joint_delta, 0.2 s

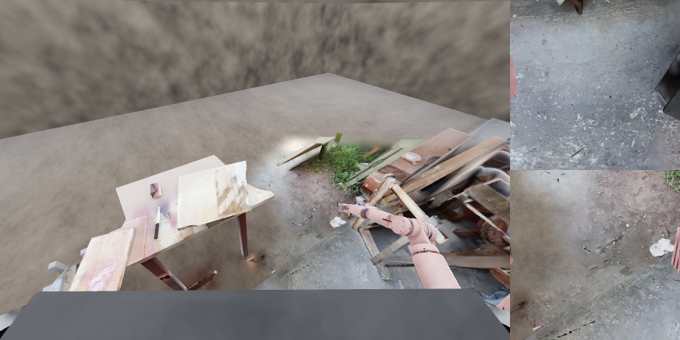R joints -102 84 116 -97 30 45 -16, 575 -462 188, 73 -1 -68, 0 -100 2, 81. L joints -56 -98 7 -103 -36 98 42, -45 711 175, 1 0 -100, 43 -90 0, 81. Torso joints 325. Base. Camera 57 1 909, 73 0 -68, -1 -100 0

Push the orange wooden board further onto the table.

B510500490
